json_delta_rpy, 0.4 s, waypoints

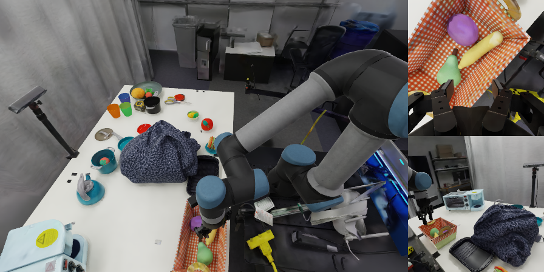R 309 283 167, -7 0 -100, -78 -62 6, 57. Camera 316 527 910, 8 -68 -73, -99 -12 0

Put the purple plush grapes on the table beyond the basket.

{"arm": {"position": {"x": 58.1, "y": 2.7, "z": -6.5}, "rotation": {"roll": -10.4, "pitch": 10.0, "yaw": 33.7}, "grip": 0.91}}
